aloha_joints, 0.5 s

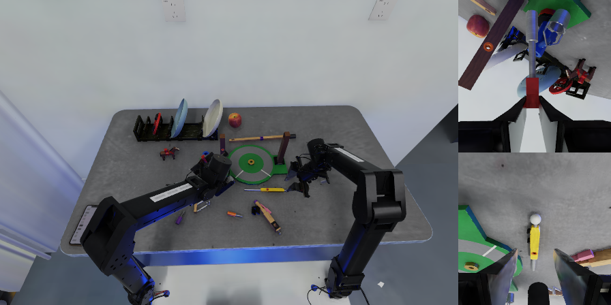R joints 1 106 74 -53 -29 95, 353 -210 58, 5 48 -88, -100 6 -3, 42. L joints -41 94 61 -5 -47 120, 407 116 170, 88 19 -44, -40 79 -46, 14. Camera -106 49 832, 63 -3 -78, -4 -100 1
[-0.709, 1.646, 1.064, -0.079, -0.823, 2.093, 0.15, 0.018, 1.849, 1.295, -0.917, -0.504, 1.658, 0.46]

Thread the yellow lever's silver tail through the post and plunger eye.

[-0.597, 1.679, 1.145, 0.084, -0.657, 2.664, 0.00, 0.018, 1.849, 1.295, -0.917, -0.504, 1.658, 0.46]
